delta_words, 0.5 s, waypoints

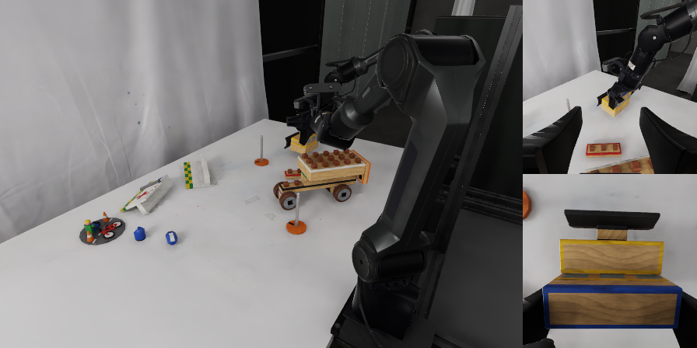R 175 415 1068, -26 95 19, 62 2 79, 95. L 142 255 805, -2 16 99, 100 -2 3, 62. Camera 497, 0 47 88, 100 0 0

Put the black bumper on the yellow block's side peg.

R right 3 down 6 away 5 tipaway 1 tipright 1 close 41 L open 1
